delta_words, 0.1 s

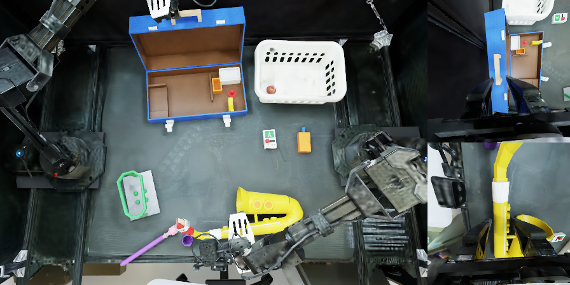R 53 820 -87, -11 98 16, -14 -17 98, 46. L -110 587 488, 33 93 15, 9 13 -99, 29. Camera 860, -2 98 22, 100 2 0

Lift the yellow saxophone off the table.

R right 0 tipaway 0 close 4 L right 0 tipaway 0 open 1
